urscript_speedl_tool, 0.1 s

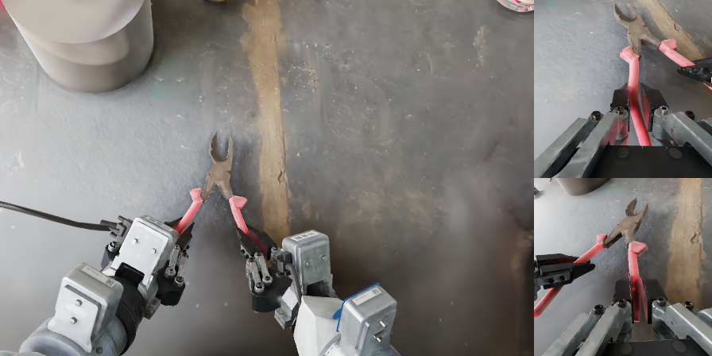R 81 663 61, -41 66 63, 91 25 33, 10. L 10 665 66, 42 71 57, 88 -15 -46, 13. Camera 689, 16 97 19, 99 -16 0

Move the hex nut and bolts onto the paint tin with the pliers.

speedl(in_tool([-0.017, 0.009, 0.021, 0.00, 0.00, 0.00]), a=5) # right
rq_move(255) # right
speedl(in_tool([-0.018, -0.007, 0.019, 0.00, 0.00, 0.00]), a=5) # left
rq_move(255) # left
